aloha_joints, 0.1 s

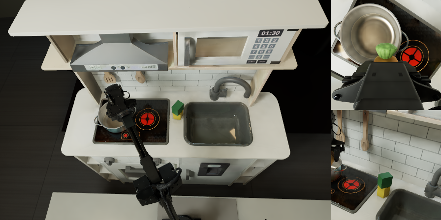R joints 26 20 -30 0 92 -2, 353 176 167, 14 7 -99, 47 -88 0, 37. Camera 0 -1 797, 49 5 -87, -1 -100 -7
[0.461, 0.342, -0.528, -0.005, 1.613, -0.031, 0.72]

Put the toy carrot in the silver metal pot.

[0.490, 0.445, -0.618, 0.007, 1.620, -0.061, 0.00]
